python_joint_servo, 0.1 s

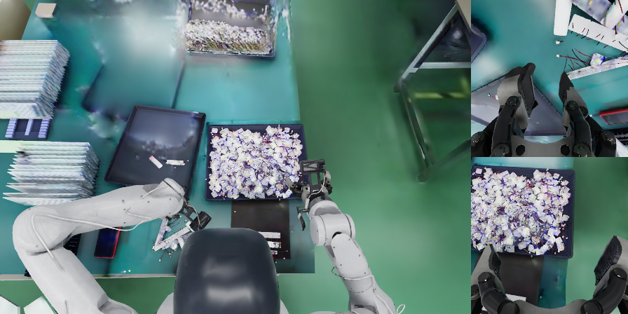R joints -68 -49 84 -135 -55 26 79, 461 -244 222, 82 12 -56, 14 -99 -2, 121. L joints -28 -48 37 -113 46 -47 -36, 376 176 72, 11 -4 -99, -78 61 -11, 27. Camera 79 -21 1220, 41 1 -91, 2 -100 0
right.servo_j([-1.187, -0.857, 1.463, -2.354, -0.963, 0.456, 1.373])
right.gripper.move(0.121)
left.servo_j([-0.486, -0.835, 0.648, -1.964, 0.805, -0.820, -0.628])
left.gripper.move(0.027)

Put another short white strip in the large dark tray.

left.servo_j([-0.501, -0.820, 0.663, -2.043, 0.845, -0.831, -0.619])
left.gripper.move(0.028)
